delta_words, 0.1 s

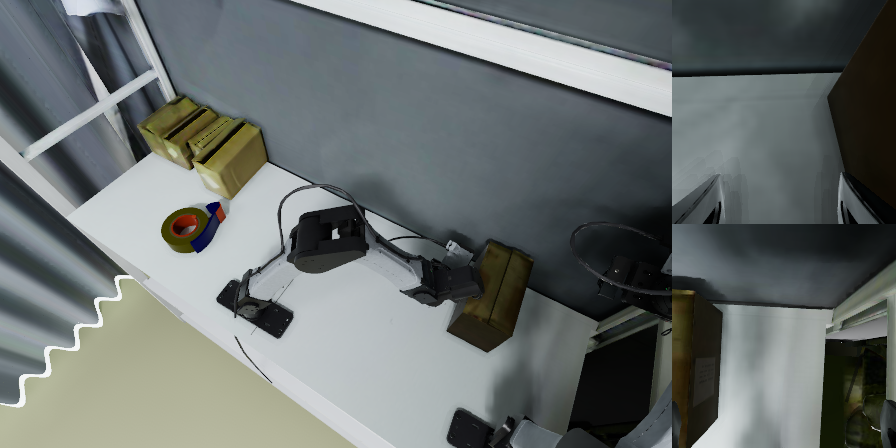R 502 543 228, 25 87 43, 88 -2 -48, 98. L 304 826 401, 51 65 56, 79 -11 -60, 56. Camera 851, 0 83 56, 100 0 0

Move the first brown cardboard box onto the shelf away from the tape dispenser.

R right 0 L right 47 up 4 near 27 tipright 1 close 1
